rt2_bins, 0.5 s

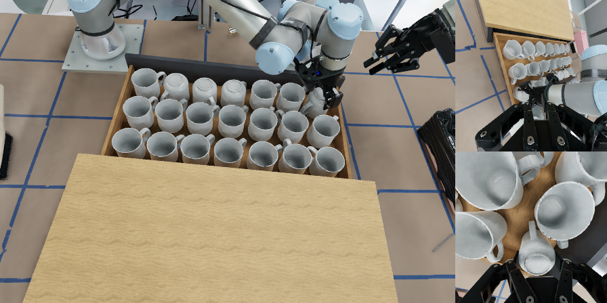R 270 370 78, -6 16 -99, -93 -36 0, 75. L 324 427 273, 2 -62 -78, -29 -75 59, 26. Camera 878 14 795, -49 7 -87, 2 100 7

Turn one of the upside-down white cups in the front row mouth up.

0 128 127 149 128 128 128 155 125 127 128 91 129 130 180
